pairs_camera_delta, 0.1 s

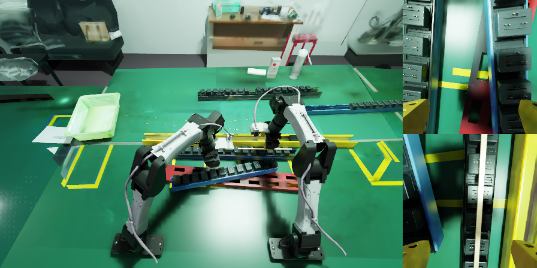R 304 34 903, -21 63 74, -3 -76 64, 68. L 56 100 853, 27 57 77, 11 78 -62, 77. Camera 876, -1 -64 -77

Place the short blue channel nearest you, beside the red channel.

R: position x=+6 y=-1 z=-1 rotation rx=+0.1 ry=-0.2 rz=+2.8 | L: position x=+56 y=+23 z=-18 rotation rx=-1.0 ry=-3.4 rz=-5.1 grip=+1
